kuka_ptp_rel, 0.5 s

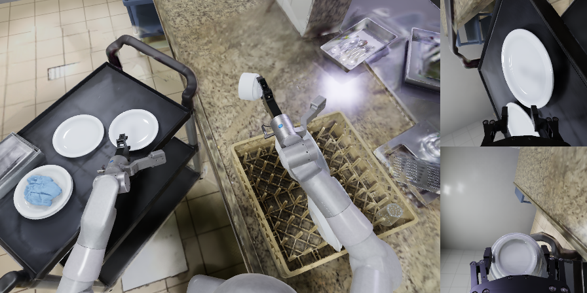R joints 67 16 -55 -78 131 -15 -31, 686 54 369, 88 47 -10, 2 -25 -97, 70. L joints -4 49 -8 -106 48 26 -54, 511 498 162, 78 31 -54, -50 -20 -84, 33. Camera 92 61 1041, 48 10 -87, 21 -98 0

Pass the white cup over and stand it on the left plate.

R: PTP_REL {A1 -1.90, A2 -1.03, A3 2.76, A4 -2.25, A5 1.33, A6 -3.03, A7 -0.08}
R: GRIP(29.2)
L: GRIP(33.7)
